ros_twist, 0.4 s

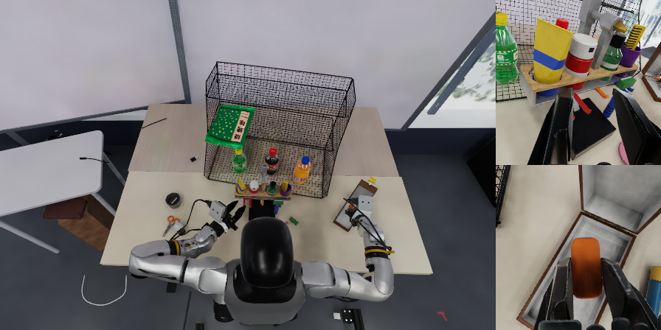R 287 -360 46, 69 -7 -72, -15 -99 -5, 23. L 250 72 175, 77 -63 -13, -59 -77 24, 30. Camera -150 38 1027, 55 1 -83, 0 -100 -1

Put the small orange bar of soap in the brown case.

right_twist: {linear: {x: 0.020, y: -0.002, z: -0.008}, angular: {x: 0.00, y: 0.02, z: 0.03}}
right_gripper: {position: 0.000}
left_twist: {linear: {x: 0.039, y: 0.251, z: -0.021}, angular: {x: 0.41, y: -0.01, z: 0.66}}
left_gripper: {position: 0.031}
